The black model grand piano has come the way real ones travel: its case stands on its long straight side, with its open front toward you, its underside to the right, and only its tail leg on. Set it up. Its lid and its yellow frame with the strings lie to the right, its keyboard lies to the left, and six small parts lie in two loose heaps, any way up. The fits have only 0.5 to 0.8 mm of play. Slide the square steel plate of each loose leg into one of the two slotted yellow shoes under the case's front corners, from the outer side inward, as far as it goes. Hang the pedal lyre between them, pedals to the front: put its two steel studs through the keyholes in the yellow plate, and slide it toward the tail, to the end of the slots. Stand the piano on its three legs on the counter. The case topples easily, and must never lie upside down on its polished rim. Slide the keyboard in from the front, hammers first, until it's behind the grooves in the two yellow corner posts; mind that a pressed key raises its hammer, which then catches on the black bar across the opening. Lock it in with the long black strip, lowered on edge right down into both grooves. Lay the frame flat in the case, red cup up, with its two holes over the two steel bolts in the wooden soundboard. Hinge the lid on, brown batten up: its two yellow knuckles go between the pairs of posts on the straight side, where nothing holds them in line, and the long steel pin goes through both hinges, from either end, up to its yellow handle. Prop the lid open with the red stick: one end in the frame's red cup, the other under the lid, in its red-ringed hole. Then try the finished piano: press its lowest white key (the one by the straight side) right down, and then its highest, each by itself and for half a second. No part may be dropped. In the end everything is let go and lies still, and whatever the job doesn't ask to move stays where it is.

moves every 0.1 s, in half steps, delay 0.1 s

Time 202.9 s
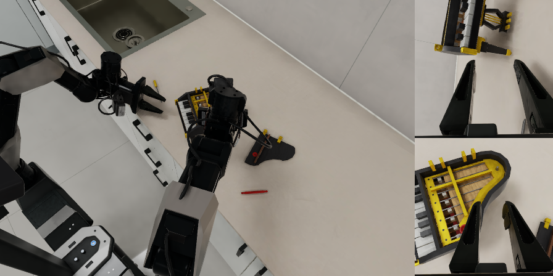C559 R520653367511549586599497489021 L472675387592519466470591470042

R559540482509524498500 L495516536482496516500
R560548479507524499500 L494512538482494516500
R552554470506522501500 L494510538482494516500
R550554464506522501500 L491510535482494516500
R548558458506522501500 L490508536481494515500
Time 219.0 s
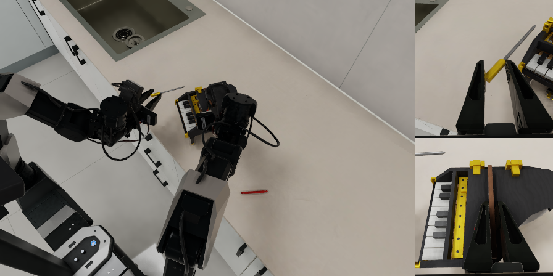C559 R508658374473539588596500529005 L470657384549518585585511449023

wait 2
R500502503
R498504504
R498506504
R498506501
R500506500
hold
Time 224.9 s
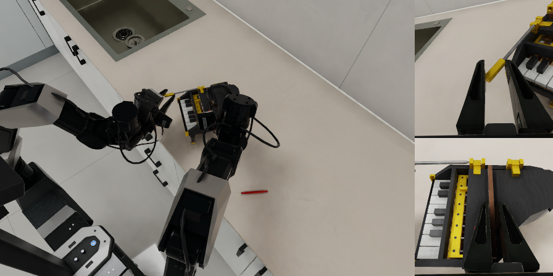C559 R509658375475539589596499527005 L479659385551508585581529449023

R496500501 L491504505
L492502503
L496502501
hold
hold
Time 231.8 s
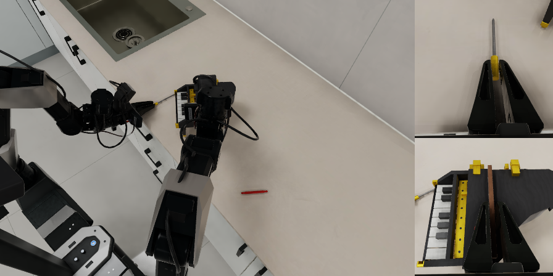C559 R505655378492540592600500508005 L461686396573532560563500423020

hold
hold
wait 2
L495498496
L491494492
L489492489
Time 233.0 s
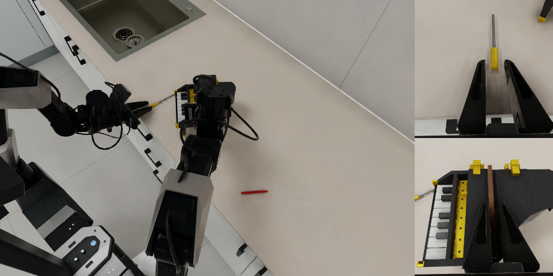C559 R505655378492540592600500508005 L458685394573532560563501422021

L500496497
L500496497
hold
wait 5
L500496503496502505500
L501494504493502511500
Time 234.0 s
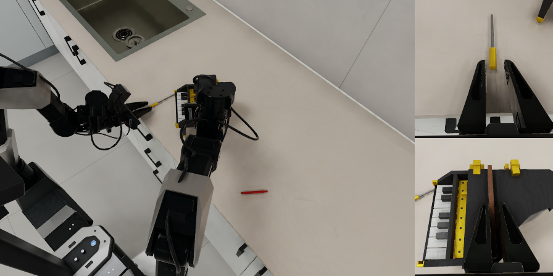C559 R505655378492540592600500508005 L458686393573535559563501422021

L502480506485502517500
L503472508478504524500
L510480513485504517500
L516494518495500506500
L512518516496500505500
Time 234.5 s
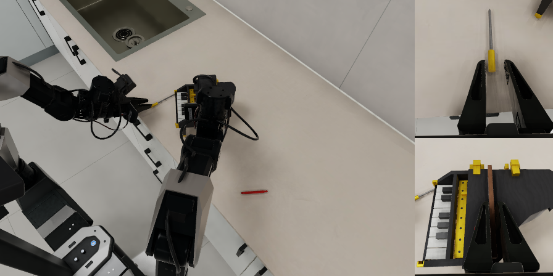C559 R505655378492540592600500508005 L459682394569550552561500420021

L509524511495500506500
L509514511496500505500
L509508508
L507508509
L507512509
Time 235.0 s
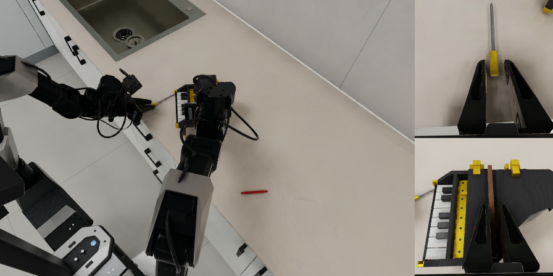C559 R505655378492540592600500508005 L461686395567554551560500420021

L507512509
L506508505
L504504505
L501504504
L501502504
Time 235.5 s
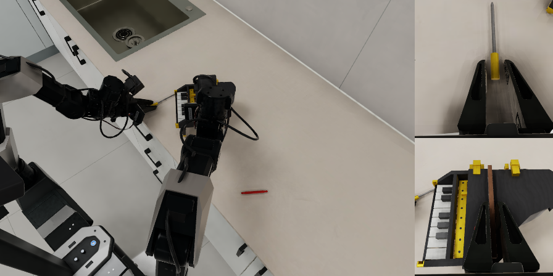C559 R505655378492540592600500508005 L462687396567554551560500420021

L501502504
L501502504
hold
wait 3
L500502500500500500478
L500502500500500500479
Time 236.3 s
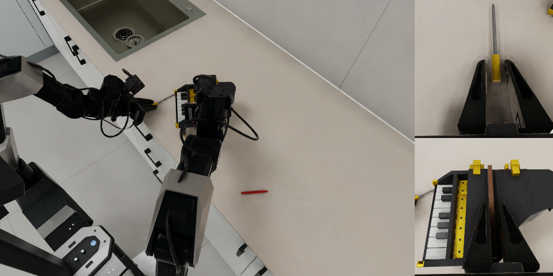C559 R505655378492540592600500508005 L462687397567554551560500420010

L499502498500500500490
L499502498500500500493
L502500499500500500493
L502498499500500500493
L500482497
L498464497
L499452498
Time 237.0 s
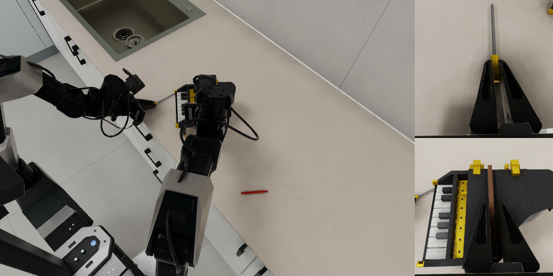C559 R505655378492540592600500508005 L461687397565557550560501420008

L504440499
L504456499502500493493
L504476499
L503490498
L503492498
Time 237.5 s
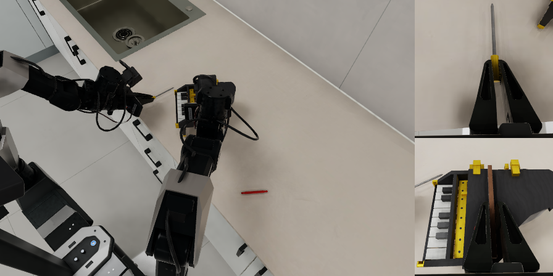C559 R505655378492540592600500508005 L461679397567555551560500420008

L502492499
L502494499
L502496499
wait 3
L506492501500504500493
L510484503498510501493
L519462505498520501493
L527446509498526501493
L527426509502530499493
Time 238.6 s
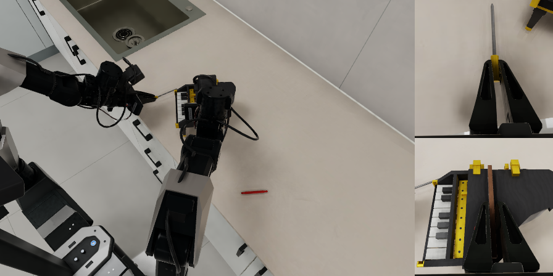C559 R505655378492540592600500508005 L465675395572557540549500413008

L523418507502532496493
L514414505502532496493
L508410504502532493493
L503436500502532493493
L500464500502528493493
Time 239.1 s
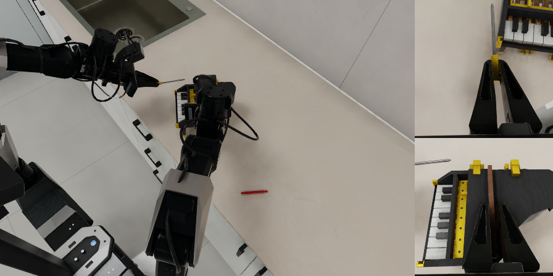C559 R505655378492540592600500508005 L470656394583553517520500402008

L497498502500518497493
L495514504500510500493
L497520502500506500493
L497514502
L497510502
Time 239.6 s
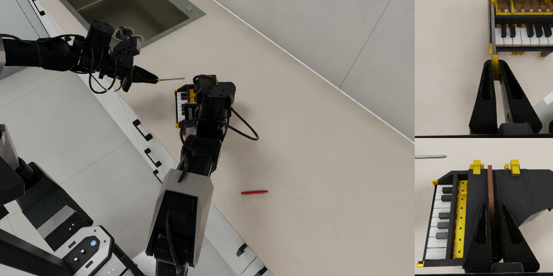C559 R505655378492540592600500508005 L469656394585552508510500400008

L498504504
hold
hold
R500498500500498500496
R501496502502498499496
R501502502
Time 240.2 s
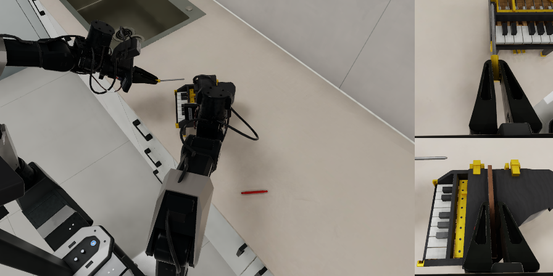C559 R504656378492540591600500509005 L469657394585552508510500400008

R501506502
R501512502
R500516500
R500512500
R500510500
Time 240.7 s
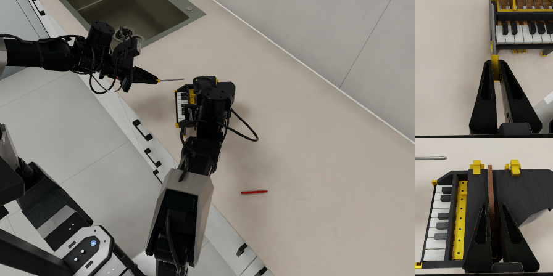C559 R505657379492539592600500509005 L469657394585552508510500400008

R500506500
R500504500
hold
hold
hold
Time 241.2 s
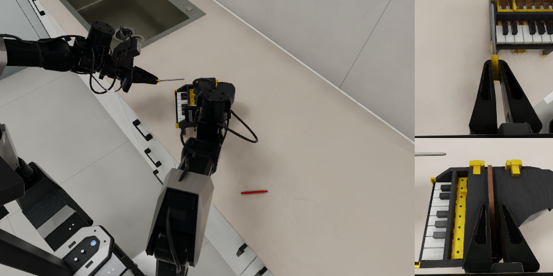C559 R504657379492538592600500509005 L469657394585552508510500400008

R500504503
R496506505
R495508504
R498508501
R500504500
hold
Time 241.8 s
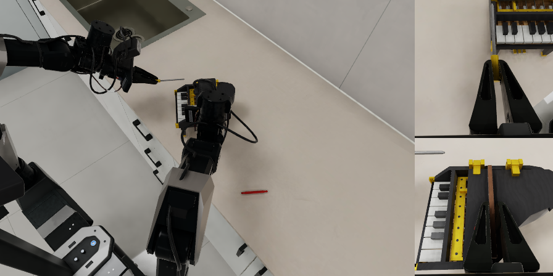C559 R505658379492538592600500509005 L469657394585552508510500400008

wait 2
L506502498
L512504496
L519508495
L521508494
L519506495
L518504497
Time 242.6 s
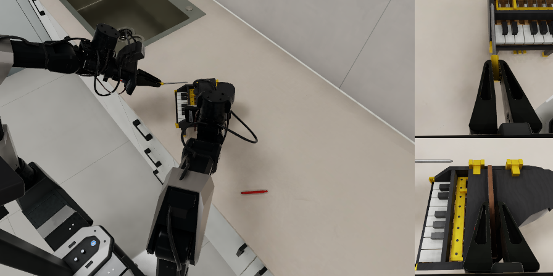C559 R505658379492538592600500509005 L472660394585553508509500400008

L516502498
L516502498
L516502498
L512500496
L506496498
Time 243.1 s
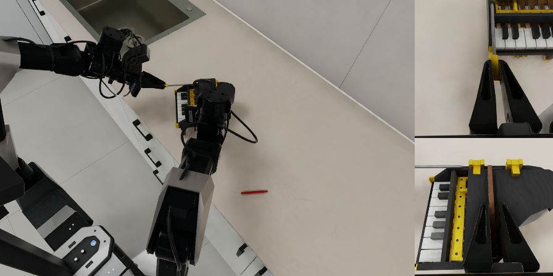C559 R505658379492538592600500509005 L474662394585553508509500400008

L503494498
L504494499
L504494499
L503494498
L502496499
hold
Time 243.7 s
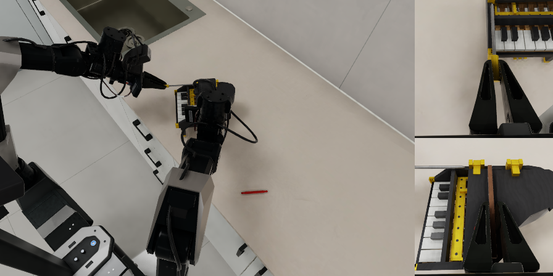C559 R505658379492538592600500509005 L475661393585552508509500400008

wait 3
L500498500
L501498502
L503500500
L504500499
L508502501
L513502500
L514504502
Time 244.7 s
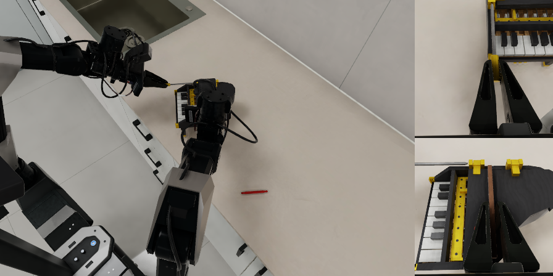C559 R505658379492538592600500509005 L477660394585552508509500400008

L516504501
L511502501
L507500499
hold
hold
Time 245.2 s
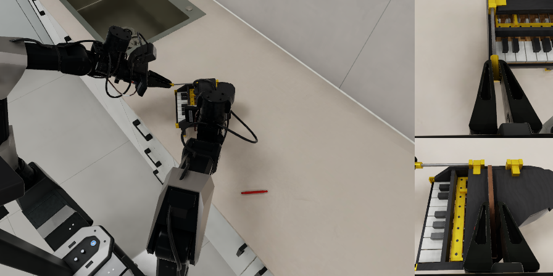C559 R505658379492538592600500509005 L479660394585552508509500400008

hold
hold
L504502499
L510500500
L520500503
L527500502
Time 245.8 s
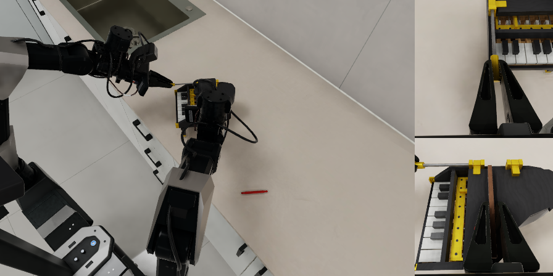C559 R505658379492538592600499509005 L480660394585552508509500400008

L531500501
L531500501
L524498502502502499493
L520498503
L517500502
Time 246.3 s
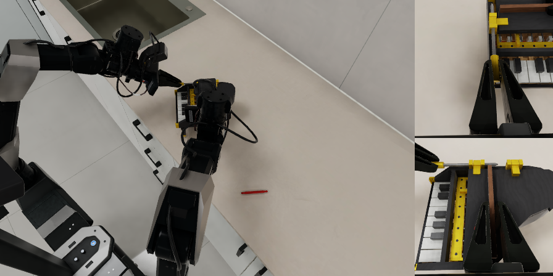C559 R505658379492538592600499509005 L487660395585552508509500400008

L516500501
L516500501
L516498501
L513498500
L507500499
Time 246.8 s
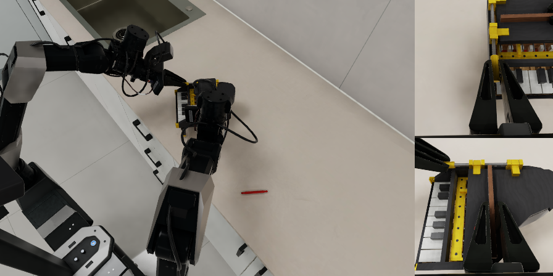C559 R505658379492538592600499509005 L490660395585552508509501400008

hold
hold
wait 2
L506500501
L508500501
L513500500
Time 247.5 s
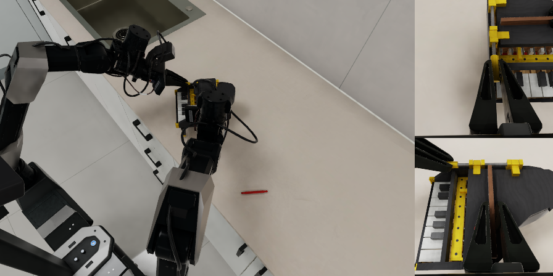C559 R505658379492538592600499509005 L491660395585552508509501400008

L514500502
L516498501
L510500500
L508498501
L508498501
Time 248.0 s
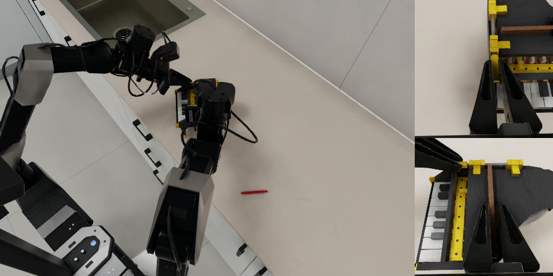C559 R505658379492538592600499509005 L494660395585552508509501400008

L506500501
hold
hold
hold
L500500500500500500514
L500500500500500500510
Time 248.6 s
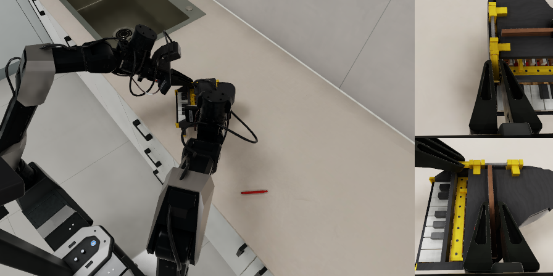C559 R505658379492538592600499509005 L495660395585552508509501400010

L500500500500500500507
hold
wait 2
L488492501
L477484503502498499500
L470478500
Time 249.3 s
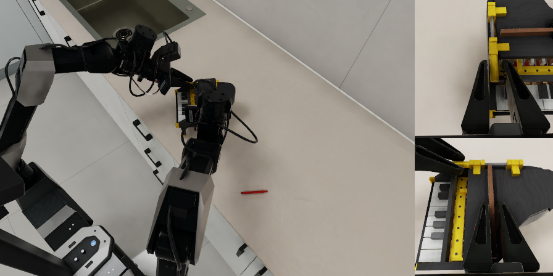C559 R505658379492538592600499509005 L494660395585552508509501400017

L467476500
L478488502
L490496503
L497500502
L497502502
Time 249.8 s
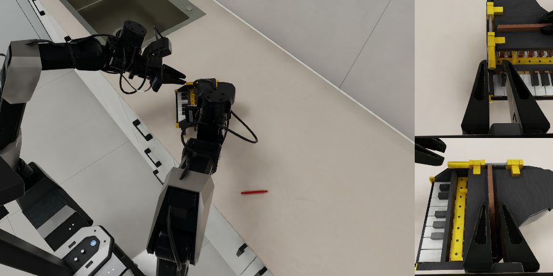C559 R505658379492538592600499509005 L490656395586551509510501400017

L498502504
L498502504
hold
hold
hold
R498498501497498500496 L502498496504504499483
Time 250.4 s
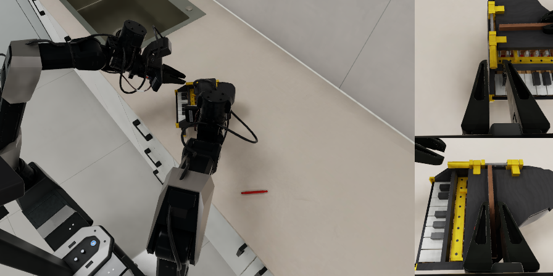C559 R505658379492538592600499509005 L489656395586551509510501400017

R498494501 L504498492510506500483
R498492501487498500496 L508494484519510498494
R500488503480500497496 L511488479526516498500
R500484503476500498496 L511488471532518498500
R499484506476500498496 L510482474535518496500
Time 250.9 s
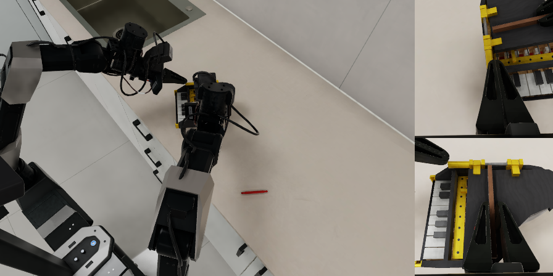C559 R504656379492549587600500509005 L491656392587549509499520402000

R499490506483500498496 L511482471533518497500
R498494507490500497496 L509484473533516497500
R499494506 L511486471533516497500
R500498503 L510486470533516497500
L508490471535516496500
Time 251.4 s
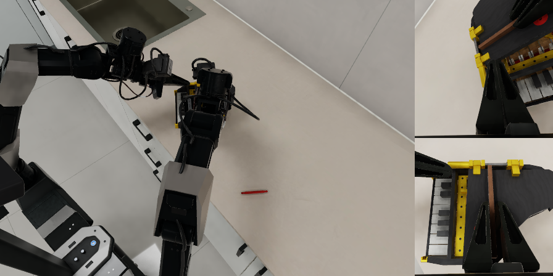C559 R504655380493557582600500509005 L493653387589544510486549414000

L508492471535516496500
L505498471533516497500
L507498469533516497500
L505502471533514497500
L507504469535514496500
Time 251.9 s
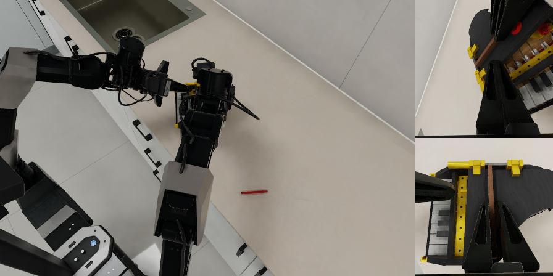C559 R504655380493557582600500509005 L495652381592538511477573436000

L504508469535514496500
L504510469533514497500
L501514469534514499500
L500514470536514497500
L497514470533512497500
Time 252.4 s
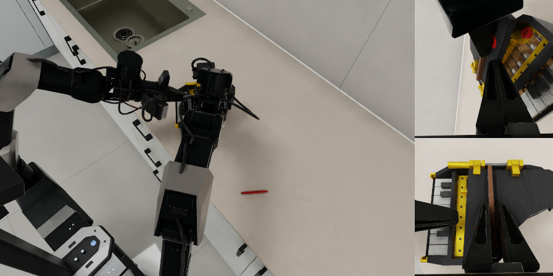C559 R504655380493557582600500509005 L496655375594533511472590466000

L496514472529510498500
L497508477520508497500
L495506481516506498500
L495504484516506498500
L495504484517506499500
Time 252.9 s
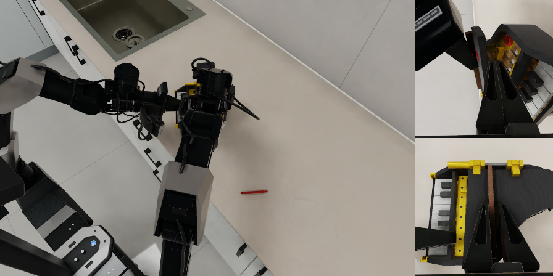C559 R504655380493557582600500509005 L495658370595529510472595487000

L496504485514504499500
L496502485512504499500
L496502485512504499500
L497498490506502498500
L499498493
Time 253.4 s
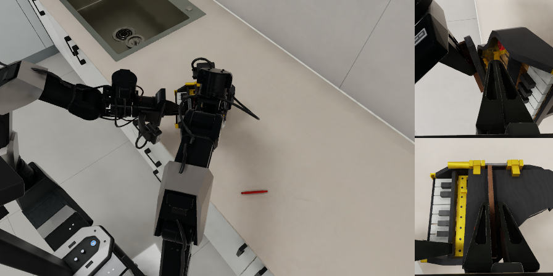C559 R504655380493557582600500509005 L495659368595528510472596497000

L500496497
L500496497
L500496497
L500496497
L500496497
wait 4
L505502504
L512506506
L515506506
L516508505
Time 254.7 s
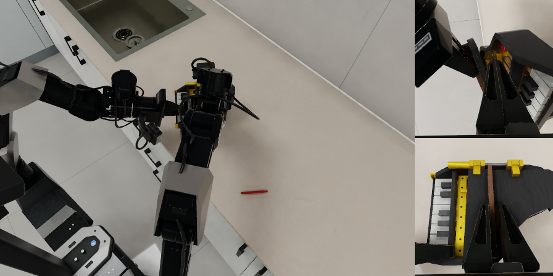C559 R504655380493557582600500509005 L496659368596527510473596498000

L518504504
L517504502
L514504502
L512506503
L508504501
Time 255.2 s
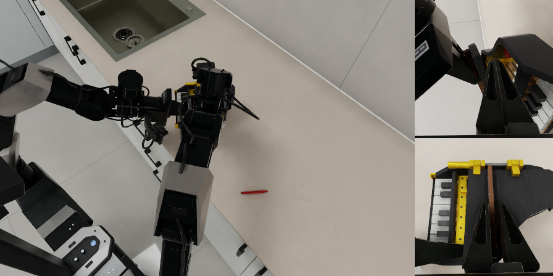C559 R504655380493557582600500509005 L499659368596527510474596498000

L504504502
L501504502
L500504500
L500504500
L501504502
L500504500
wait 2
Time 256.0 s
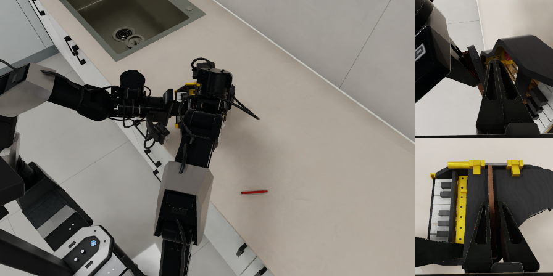C559 R504655380493557582600500509005 L500659369596527510473596498000

hold
R500500500500500500514
R500500500500500500512
R500500500500500500509
hold
hold
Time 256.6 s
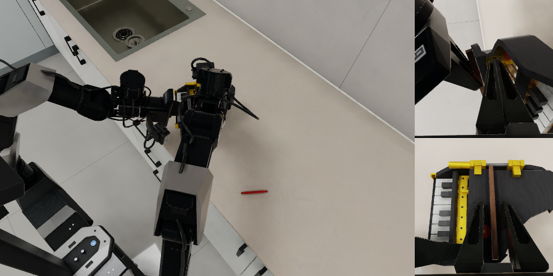C559 R504655380492557582600500509015 L500659369596527510473596498000

hold
R504492492
R507484482
R506474465
R506458450
R507464454
R504472466
R504488482
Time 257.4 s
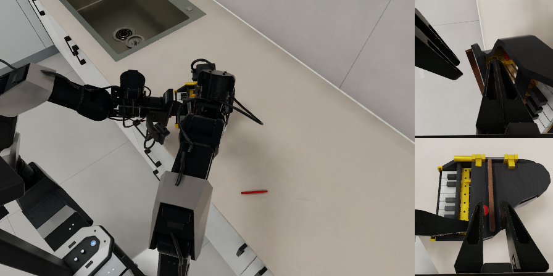C559 R505648372493556583600499510015 L500659369596527510473596498000

R501498492
R502502496
hold
hold
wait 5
R506506498497504502507 L501494504
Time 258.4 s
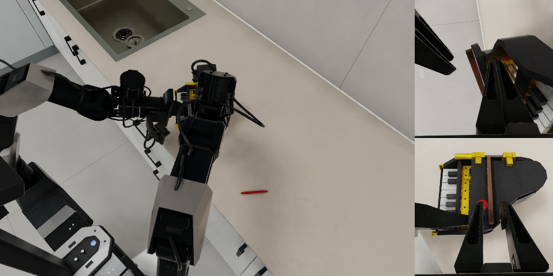C559 R505648371492556582600500510015 L500659369596527510473596498000

R512512493492508506507 L500490510
R523522484487518513500 L499482518501500494500
R533530480485526517500 L500476526501500492500
R538534473483530518500 L499476531501498489500
R537534469481532517500 L497474532501498489500
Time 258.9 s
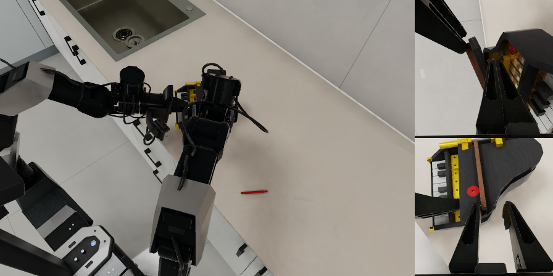C559 R510652367497563578599511494022 L500657371596525509475597497000

R539536462478532517500 L497474535501498489500
R537530466482532516500 L497486535501500492500
R534530466482532516500 L498490534501500492500
R533528464482532516500 L497492535501498492500
R532528463484532515500 L498498527501498494500
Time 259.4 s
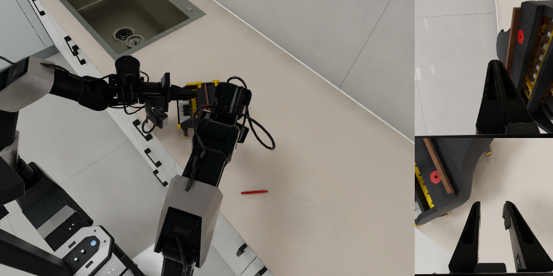C559 R518662357506577564591523464022 L499651379598515510485599498000

R532526463485534514500 L498500517
R529524460484534512500 L501504507
R530526457483532513500 L500502503
R527522456484534512500
R529522455486534511500
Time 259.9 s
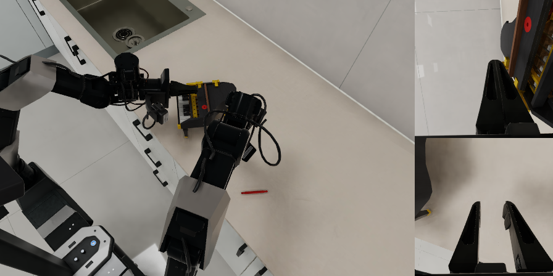C559 R526668347513586550573526436022 L499651381598514511486599498000

R524520456486534511500
R525520453485534509500
R523518454485534509500
R522516453486534508500
R522514450485534507500
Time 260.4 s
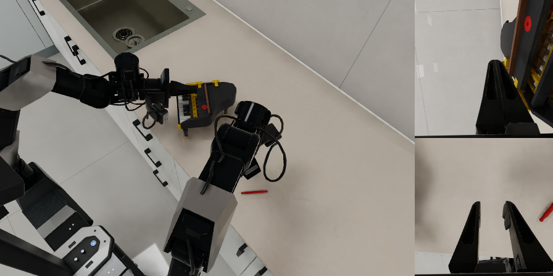C559 R531672336517592534548522415022 L499651381598514511486599498000

R520514451485534507500
R517512454486534505500
R517510459488530504500
R511506469491520502500
R509506475493516501500
